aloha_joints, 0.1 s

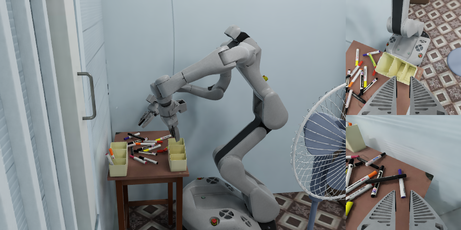R joints -56 -10 9 -113 -28 -47 60, 556 -226 70, 63 38 -68, 54 -84 3, 36. L joints -65 63 142 -76 -10 -69 -56, 387 298 203, -23 -37 -90, -40 88 -25, 33. Camera 559 1782 870, -10 -93 -34, -99 11 0
[-1.128, 1.099, 2.482, -1.324, -0.176, -1.201, -0.978, 0.27, -0.977, -0.172, 0.164, -1.973, -0.492, -0.821, 1.039, 0.30]

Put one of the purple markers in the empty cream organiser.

[-1.128, 1.099, 2.482, -1.324, -0.176, -1.201, -0.978, 0.28, -0.974, -0.138, 0.172, -1.905, -0.466, -0.760, 0.988, 0.31]
